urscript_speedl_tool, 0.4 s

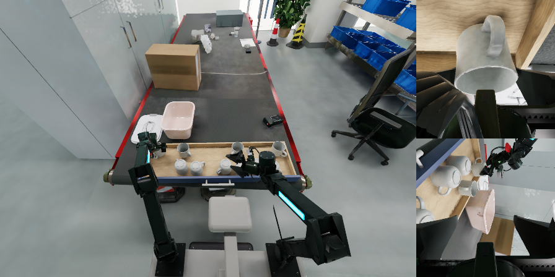R 90 700 426, -82 30 48, -29 -95 9, 88. L -370 878 649, -2 82 58, -100 0 -3, 78. Camera 959, -2 77 64, 100 3 0

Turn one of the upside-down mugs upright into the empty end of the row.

speedl(in_tool([0.000, 0.000, 0.000, 0.00, 0.00, 0.00]), a=5) # right
rq_move(1) # right
speedl(in_tool([0.003, 0.000, 0.003, 0.00, 0.00, 0.00]), a=5) # left
rq_move(146) # left
